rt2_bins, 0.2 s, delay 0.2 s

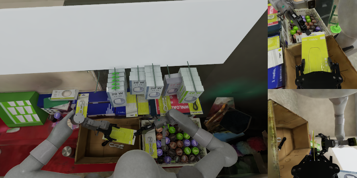R 271 7 284, -35 93 -14, 4 16 99, 1. L 281 135 293, -22 -78 -59, -96 26 1, 69. Camera 71 11 1237, 49 -1 -87, -5 -100 -2

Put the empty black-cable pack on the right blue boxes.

0 128 128 128 128 128 128 255 131 154 146 121 129 155 0
